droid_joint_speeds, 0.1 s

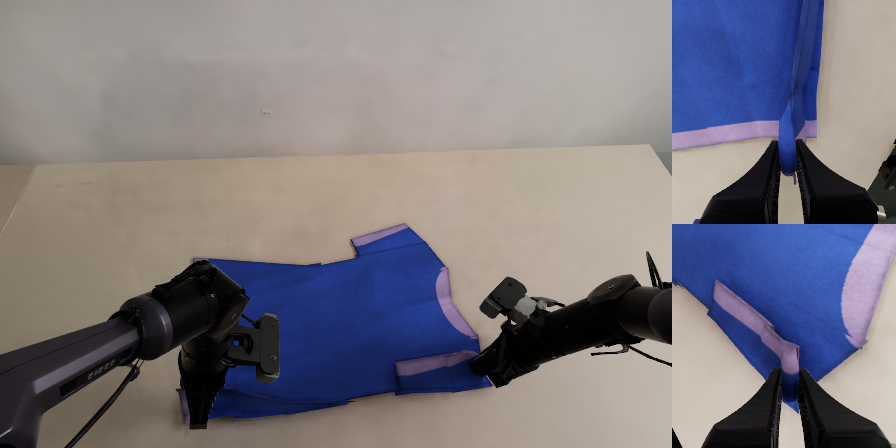R joints -14 99 -35 50 45 -86, 236 -208 34, 2 53 -85, 63 -67 -40, 12. L joints -35 95 -52 11 63 49, 215 206 71, -8 25 -97, -100 -5 7, 12. Camera 9 28 704, 60 -3 -80, -5 -100 0

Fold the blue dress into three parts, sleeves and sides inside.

[0.00, 0.01, 0.00, 0.01, 0.00, -0.01, 0.92, -0.03, -0.01, 0.03, 0.02, -0.02, -0.05, 0.91]
